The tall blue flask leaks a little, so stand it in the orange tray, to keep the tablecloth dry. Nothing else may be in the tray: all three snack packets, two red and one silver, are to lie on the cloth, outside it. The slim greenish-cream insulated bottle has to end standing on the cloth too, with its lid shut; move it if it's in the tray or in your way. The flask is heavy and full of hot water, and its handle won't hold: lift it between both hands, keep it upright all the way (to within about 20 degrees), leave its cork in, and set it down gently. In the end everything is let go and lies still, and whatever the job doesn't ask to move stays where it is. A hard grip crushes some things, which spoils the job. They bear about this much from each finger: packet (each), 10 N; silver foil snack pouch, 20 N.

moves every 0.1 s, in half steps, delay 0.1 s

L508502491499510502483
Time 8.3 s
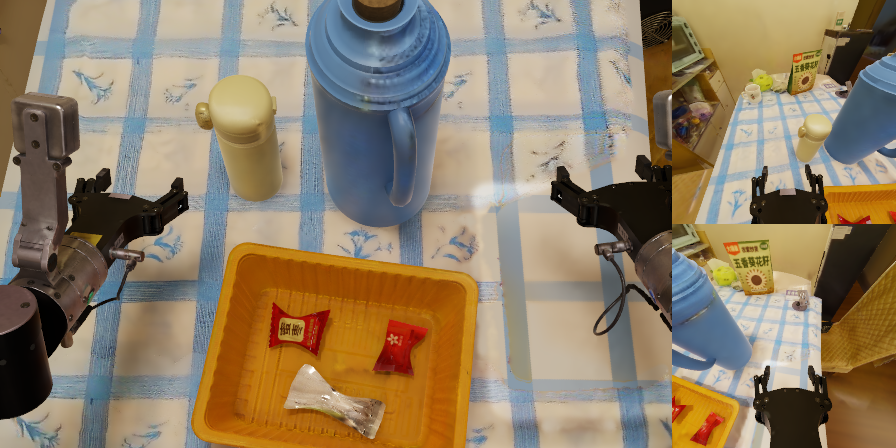C568 R558666332489557582599500513071e579660207 L447670333515559580599498483070e419661210

L516506484497518505483
L523508474496528509488
L530510467495536511500
L529512464494538513500e403448511
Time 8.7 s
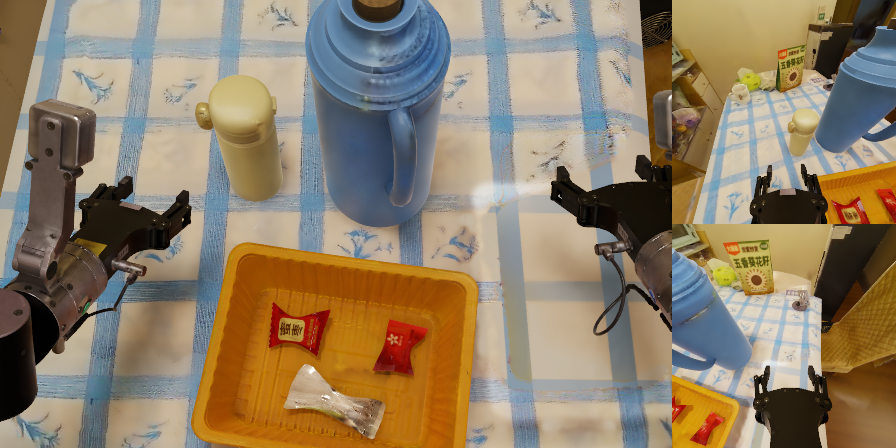C568 R558666332489557582599500513071e579660207 L451671330525561575595500468054e411658210

L528512466494538513500e407440519
L527510468494538513500
L527510468495538511500
L527512468495536511500
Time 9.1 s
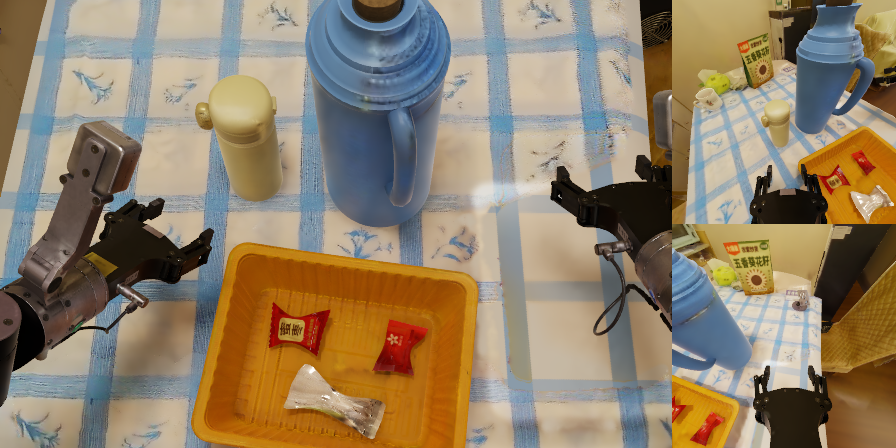C568 R558666332489557582599500513071e579660207 L458673322540566563582504443054e395647214

L525512467494536513500
L527510468494538513500e451438544
L526510469495538511500e457440545
L525510471495538511500
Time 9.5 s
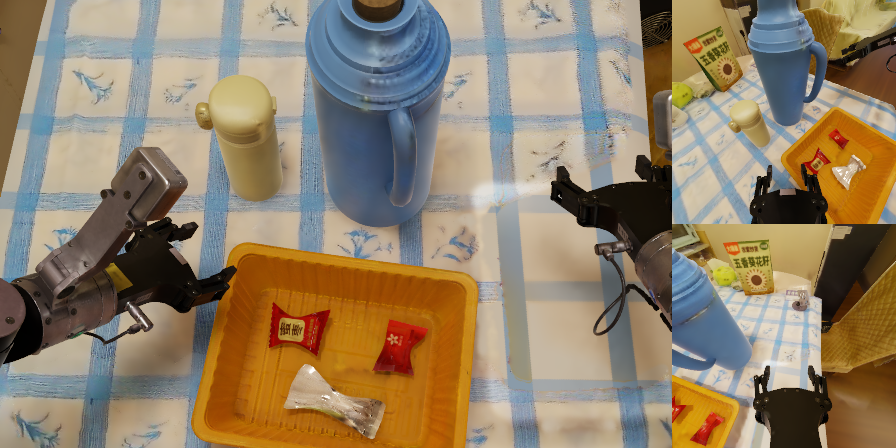C568 R558666332489557582599500513071e579660207 L464676315550572548564506423054e385637220

L526510469495536511500
L527508472496536512500
L528510470495538511500
L529508472495538511500
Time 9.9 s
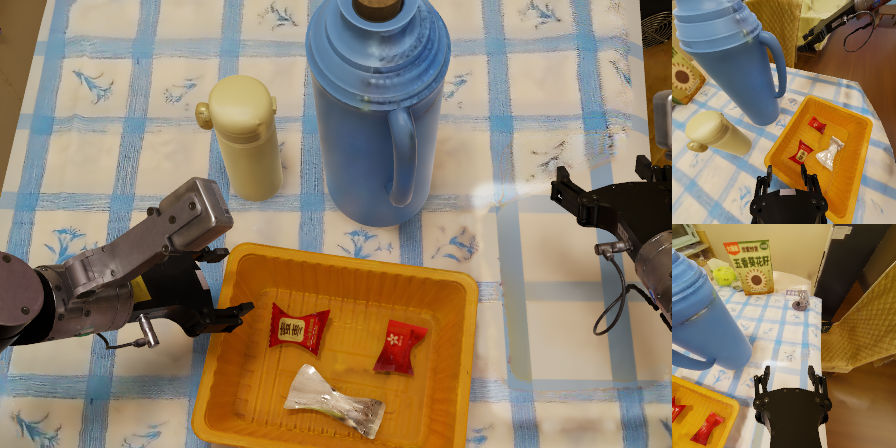C568 R558666332489557582599500513071e579660207 L470678308555578530540507409054e382630229

L529508472495536511500
L532506471496536509500
L530508470496538509500
L530508470494538508500
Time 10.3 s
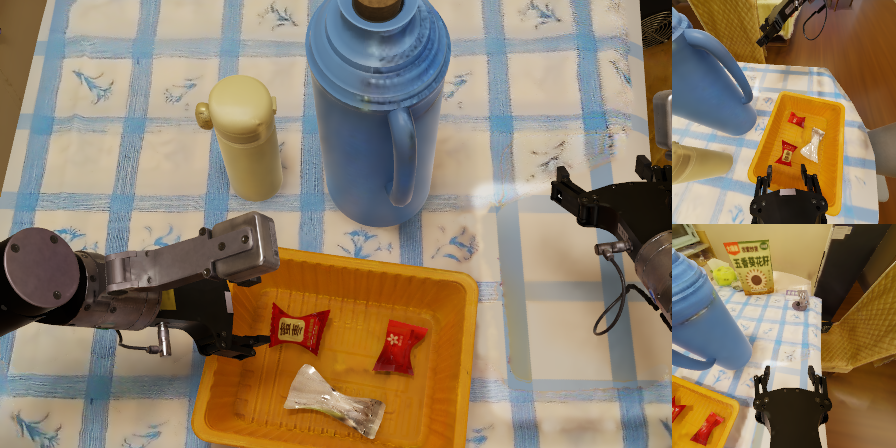C568 R558666332489557582599500513071e579660207 L476680301555583512514505401054e383628238

L533508469493538510500
L533508469495538511500
L533506469496538509500
L528506473494534508500
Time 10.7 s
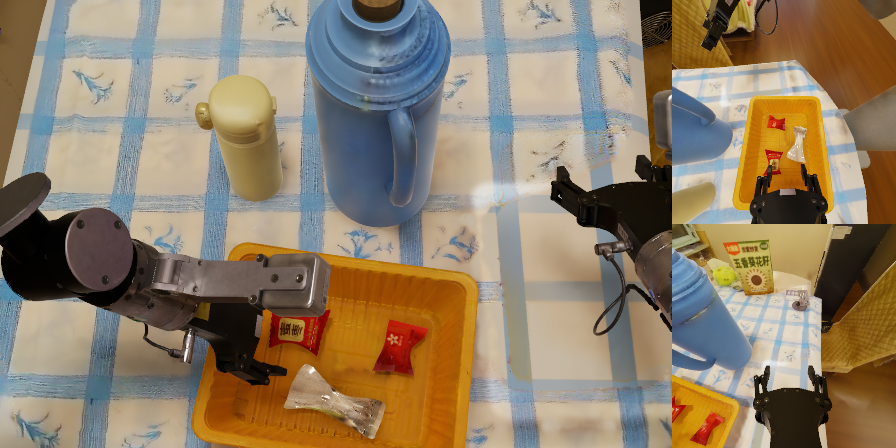C568 R558666332489557582599500513071e579660207 L483683293548587491483500401054e389626249

L525506478495528507500e521472551
L521506483498522506500e514466546
L506504495501514506500
L507502493498512503500
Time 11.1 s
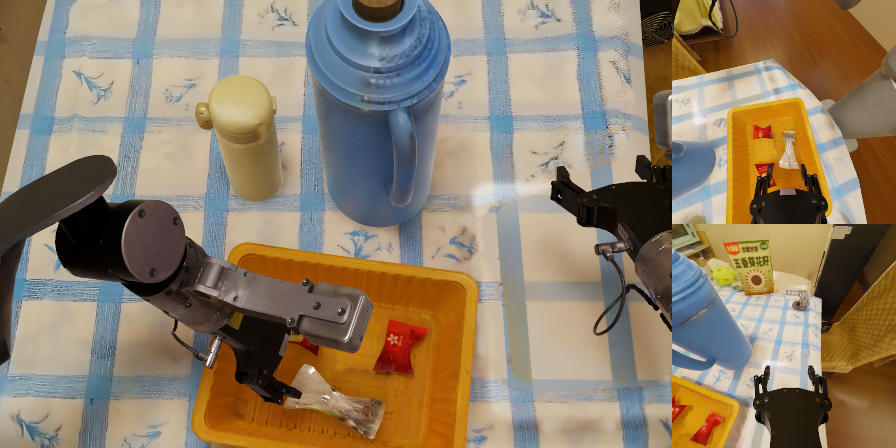C568 R558666332489557582599500513071e579660207 L487684289543589482469496405054e392623257

L508502491498512503500
L511504491499512502500e510472528
L511504491498512503500e508464530
L503504495501512506500
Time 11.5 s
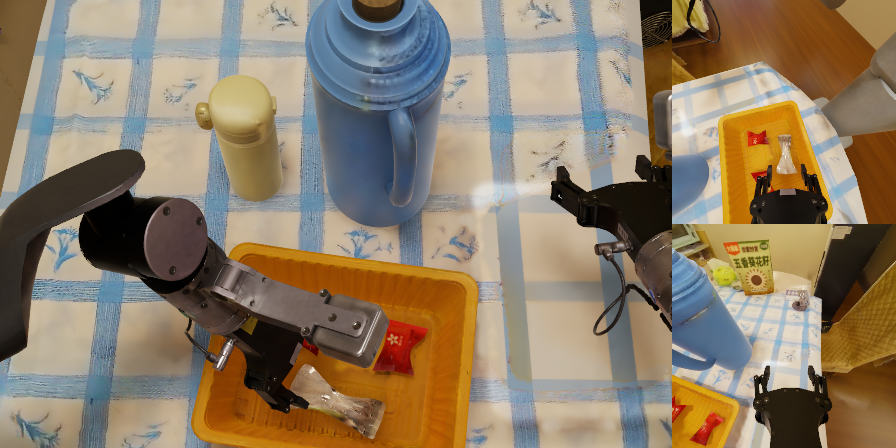C568 R558666332489557582599500513071e579660207 L489684287539589477460494409054e395621261

L508502491499512504500
L506502495499508502500
Le503486509
Le498486506
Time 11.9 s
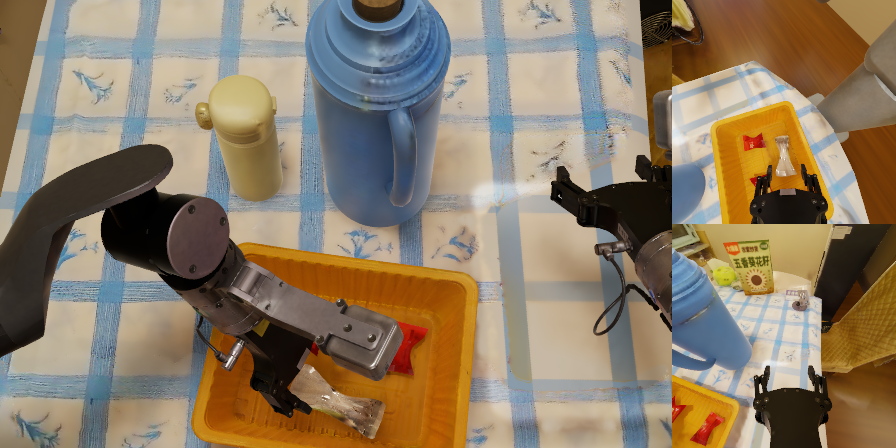C568 R558666332489557582599500513071e579660207 L490685285537589474455493411054e396618264

L496500502
hold
hold
hold
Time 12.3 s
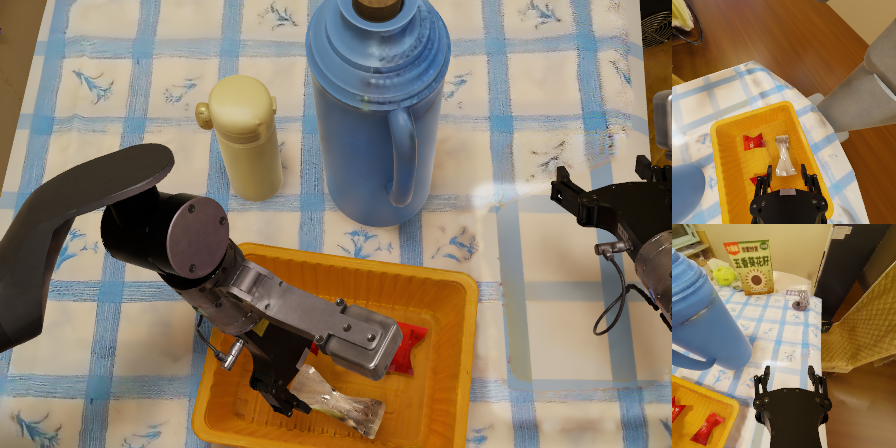C568 R558666332489557582599500513071e579660207 L490685285537589474455493411054e396617265

hold
L503518499500496500500
L507538497500494500500
L510560490499490502495
L511566488499490502495e510518500
L508550488497494501500e508508503
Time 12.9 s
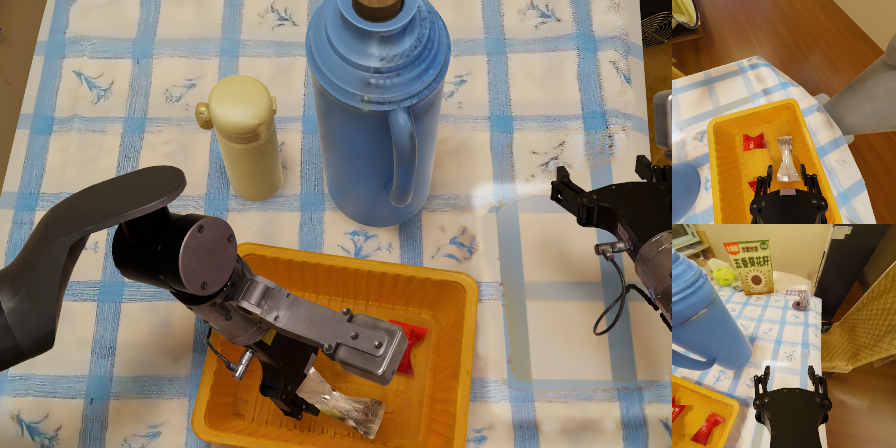C568 R558666332489557582599500513071e579660207 L491692285538590477460494409052e397620264

L506540492
L508536496
L506536492
L505530493
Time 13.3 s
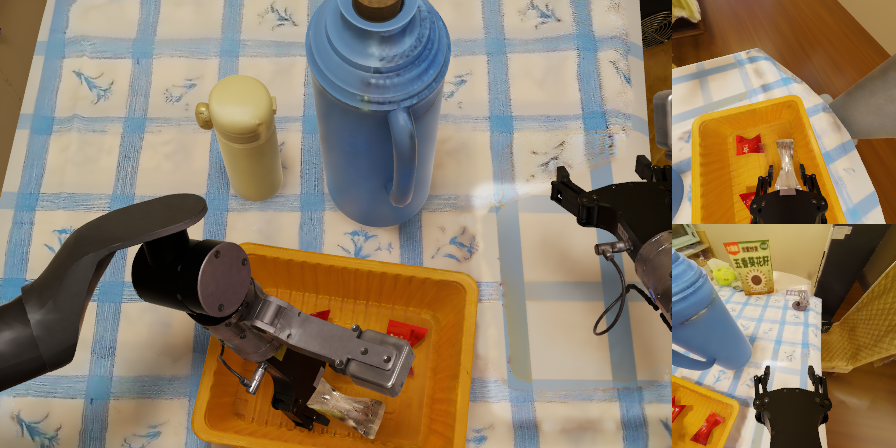C568 R558666332489557582599500513071e579660207 L493701284538589477461493408050e399622264

L503524495
L503518495
L504516498
L504516498
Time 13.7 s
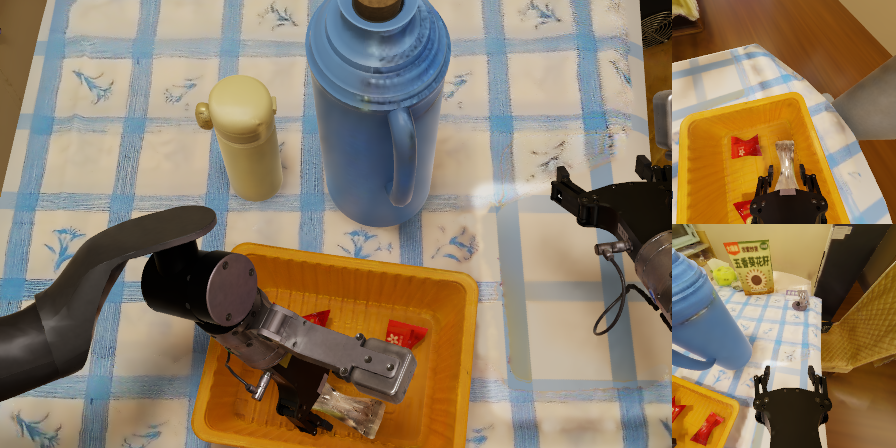C568 R558666332489557582599500513071e579660207 L493705283538589477461493408050e400624264

L502518497
L503518495
L502512497
L501504498500500500495
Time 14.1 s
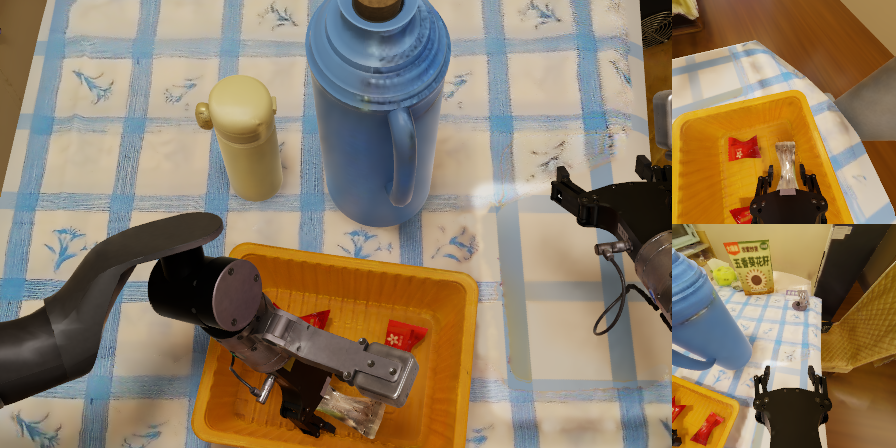C568 R558666332489557582599500513071e579660207 L494707283538589477461493408050e401625264

L500502500500500500495
L501502498500500500494
L501502498500500500494
L500502500499500502494
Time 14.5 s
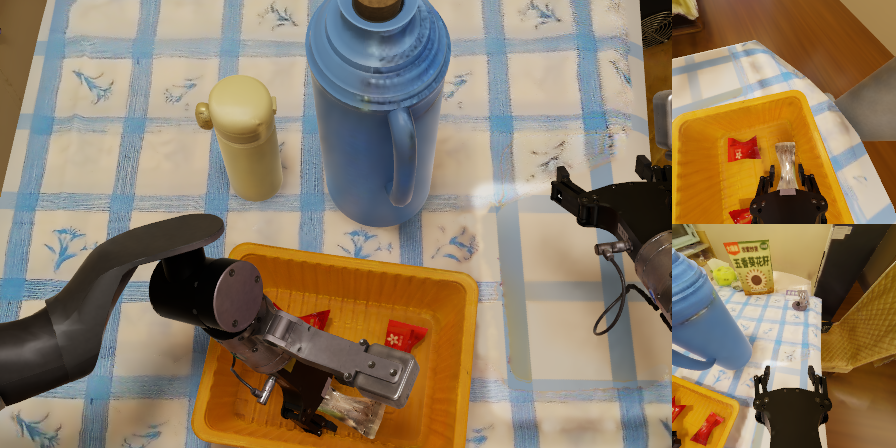C568 R558666332489557582599500513071e579660207 L494708283538589477461493408044e401625264

L500500500499500502494
L500500500500500500494
L500500500500500500494
L500500500500500500494
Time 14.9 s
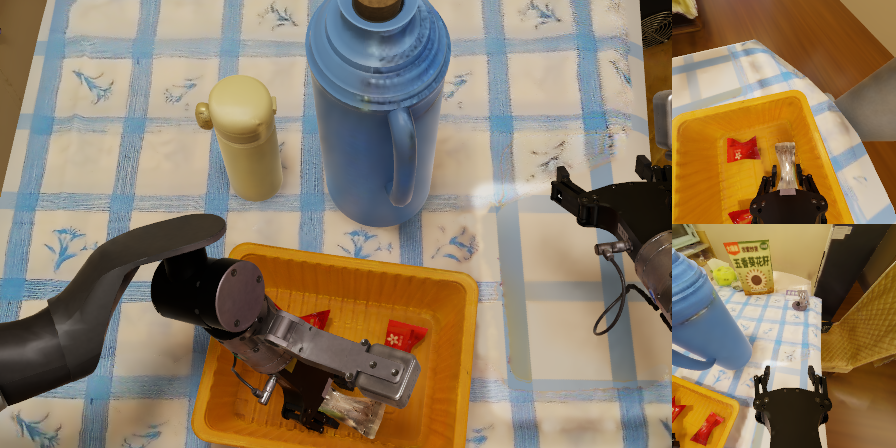C568 R558666332489557582599500513071e579660207 L494708283538589477461492408036e401626264

L500500500500500500494
L500500500500500500494
L500500500500500500494
L500500500500500500494
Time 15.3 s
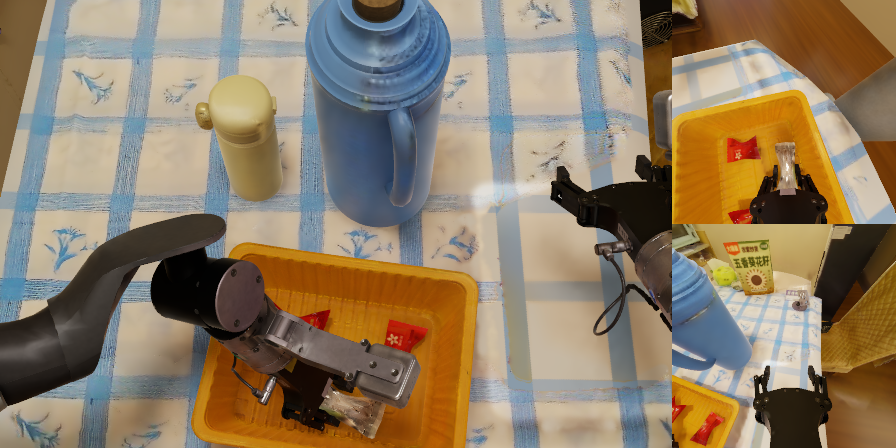C568 R558666332489557582599500513071e579660207 L494708283538589477461493408032e401626264

L500500500500500500495
L500500500500500500507
hold
hold
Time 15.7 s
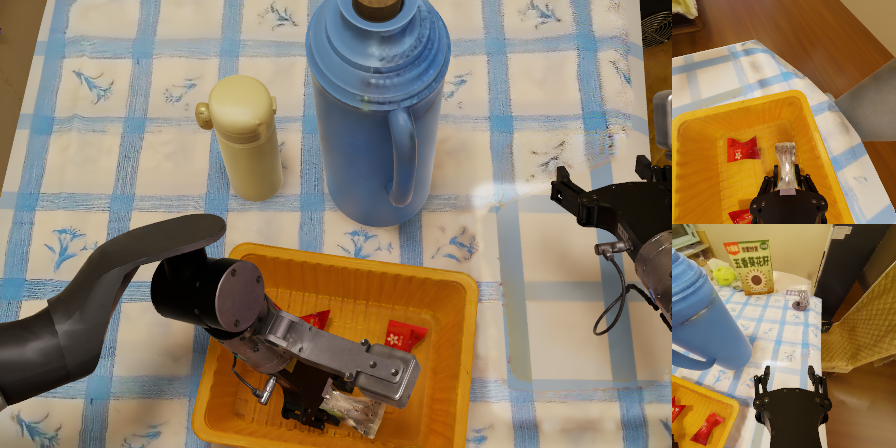C568 R558666332489557582599500513071e579660207 L494708283538589477461493408031e401625264

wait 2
L497472501
L495444504
L489410512
L484394513
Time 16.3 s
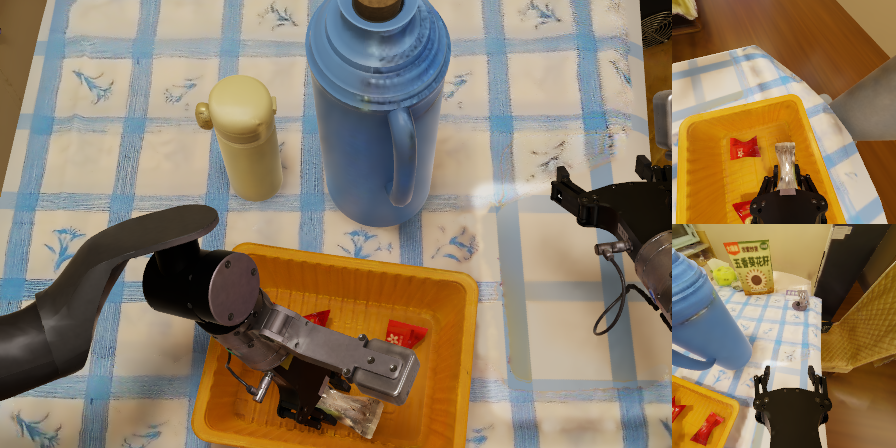C568 R558666332489557582599500513071e579660207 L493701283538589476461491408031e399623264

L462422520503496499500
L442458524503492499500
L432478521502490501500
L432484521500490500500
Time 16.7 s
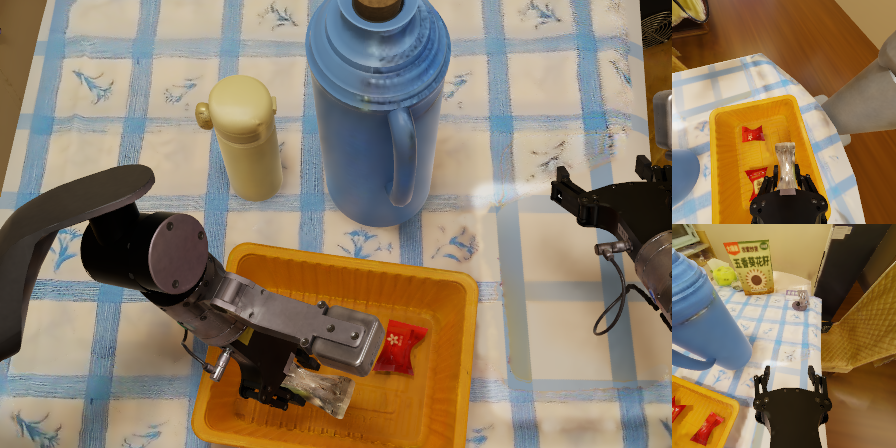C568 R558666332489557582599500513071e579660207 L485688286539590478464492407031e392615261

L429492522500488500500
L426498522500488500500e462468464
L454500514500492500500e476472479
L451500518502492501500
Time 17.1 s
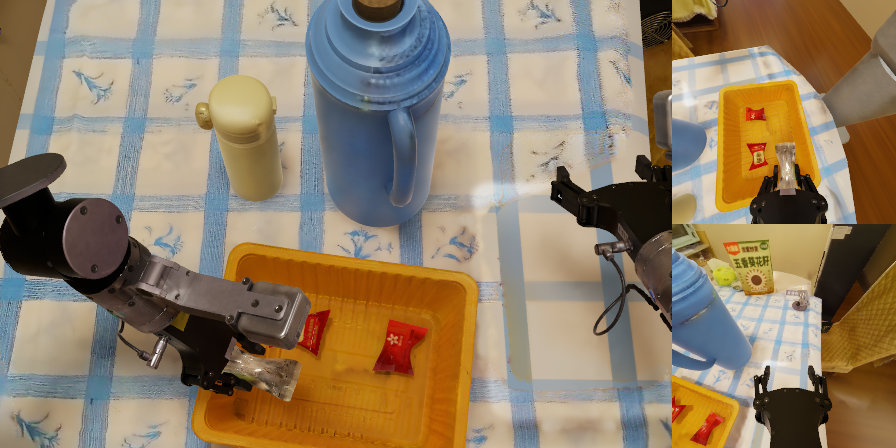C568 R558666332489557582599500513071e579660207 L472687289540589480471492405031e384610254

L441498518500492500500
L424500523500488500500
L453500516502492501500
L451498515502492501500
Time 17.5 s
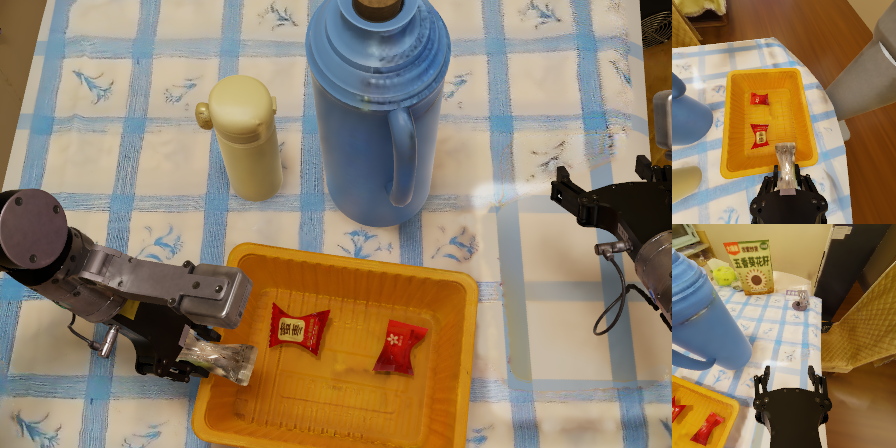C568 R558666332489557582599500513071e579660207 L461687293541590483476492403031e380607249

L441498515500492500500
L424500523500488500500
L454500514500492500500
L460520512500494500500
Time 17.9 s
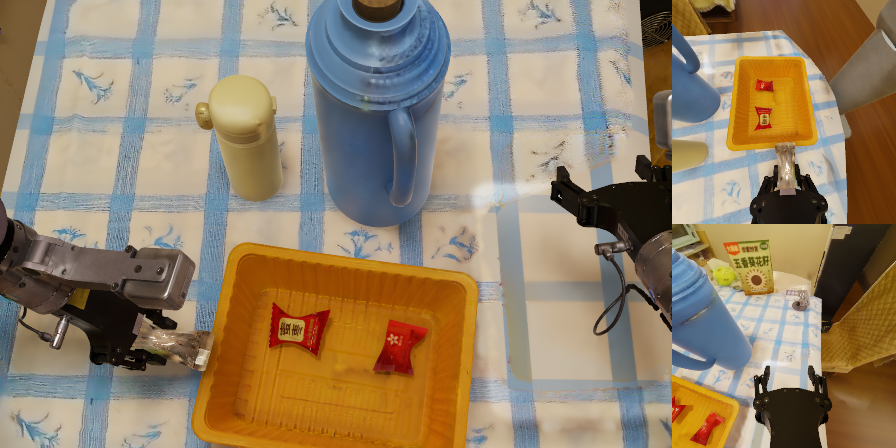C568 R558666332489557582599500513071e579660207 L448687296542590486483493402031e377605243

L456540511500494500500
L449546511499490502500
L473550503497494501500
L496552499
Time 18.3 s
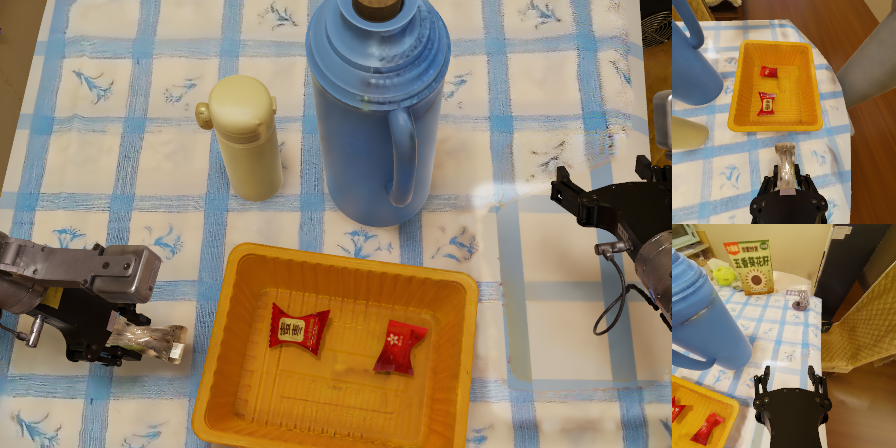C568 R558666332489557582599500513071e579660207 L442693298543590488486493401031e376605242

L508548496
L506538495e507504515
L505530496e506502512
L503524499
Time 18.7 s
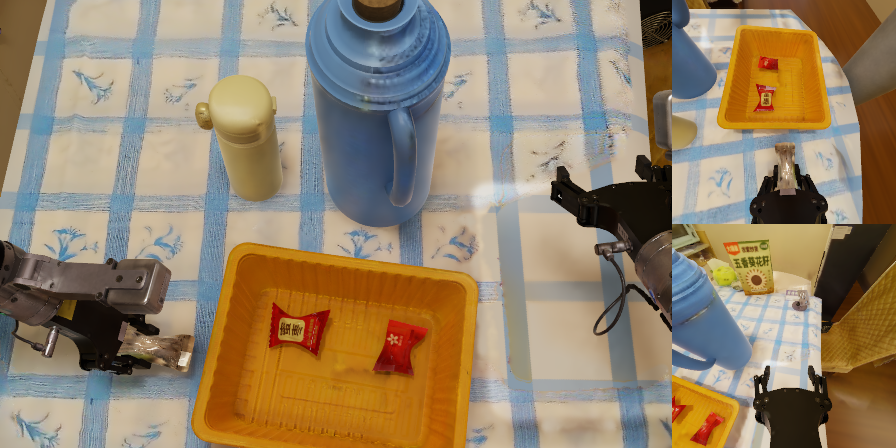C568 R558666332489557582599500513071e579660207 L442703297543590487487492401031e378608244

L503516502
L501516498
L503514499
L503516499
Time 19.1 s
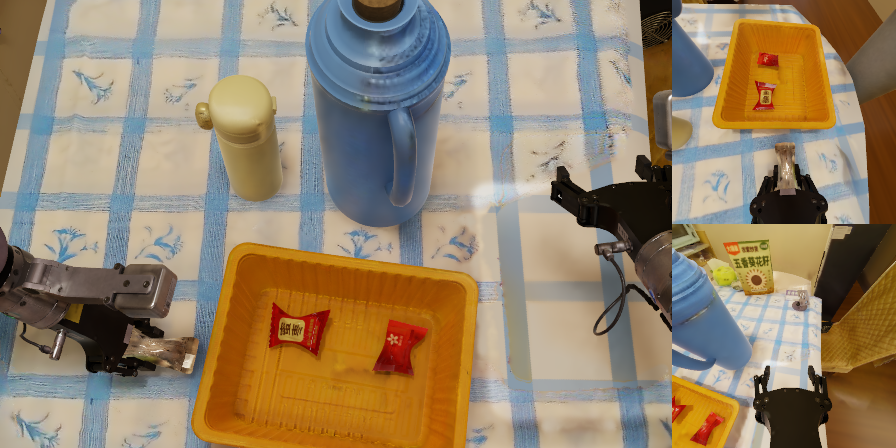C568 R558666332489557582599500513071e579660207 L443705298543590487487492401031e379609245

L503516499
L501514498
L501508498500500500519
L501504498500500500519
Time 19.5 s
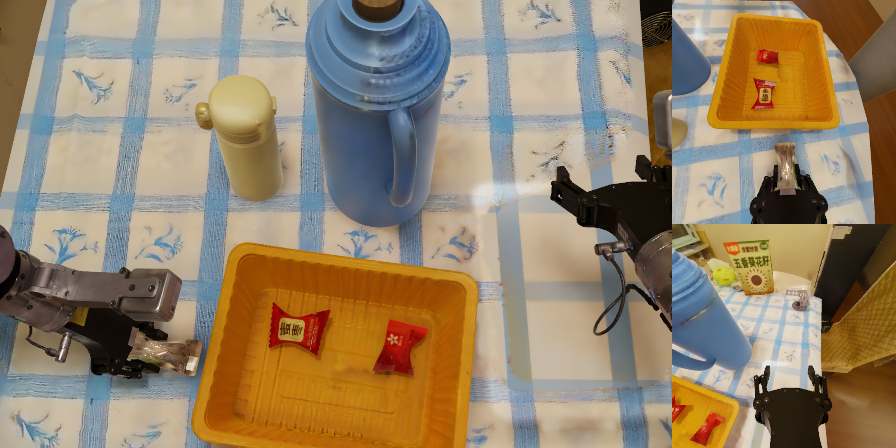C568 R558666332489557582599500513071e579660207 L443708298543590487487492401034e379610246

L500502500500500500514
hold
hold
hold
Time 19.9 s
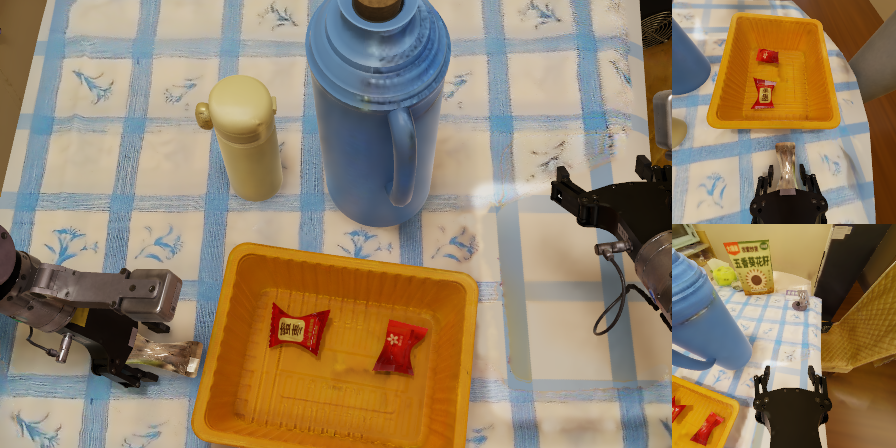C568 R558666332489557582599500513071e579660207 L443708298543590487487492401050e379609246

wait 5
L497476501
L494452501
L492422509
L490404510
L523412516506500499500
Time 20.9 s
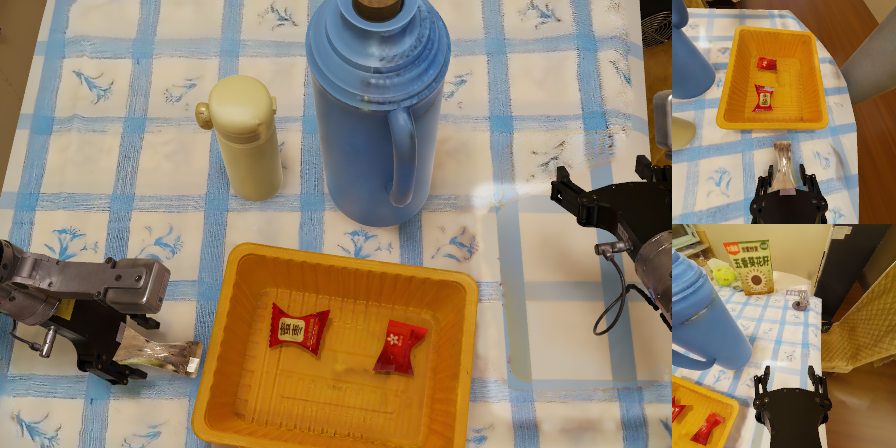C568 R558666332489557582599500513071e579660207 L442698297542589486486491401050e378606244

L555430519507500500500
L574460512506502499510
L577484512504504498510
L568496508504502498506
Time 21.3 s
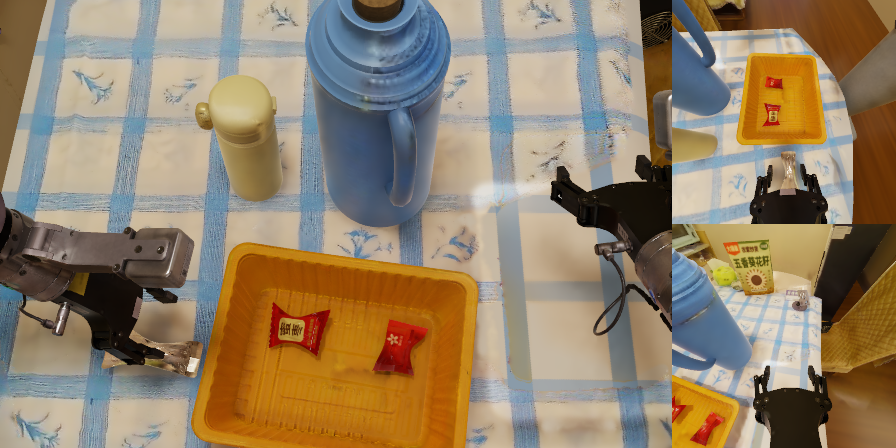C568 R558666332489557582599500513071e579660207 L452687300542590489486495401055e378604246

L569496509
L568498508503502499500
L564498505
L539498503503502499500
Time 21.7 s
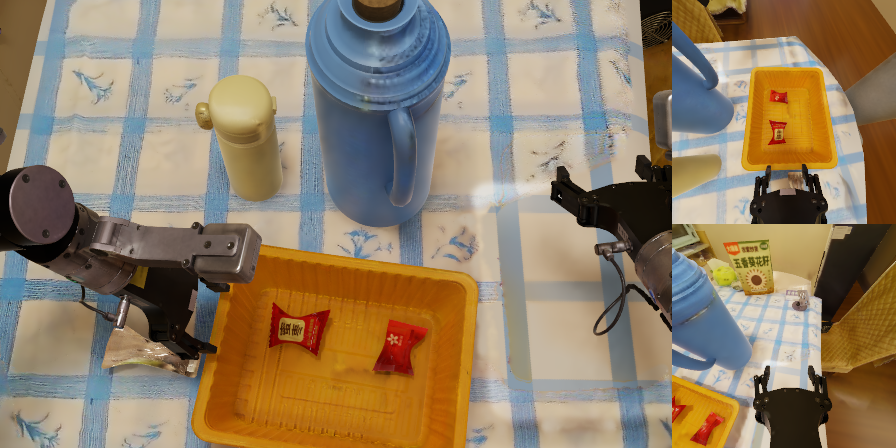C568 R558666332489557582599500513071e579660207 L465687302543590491486497401059e382607253

L531498504
L531498504
L534498504501500498500
L527498504
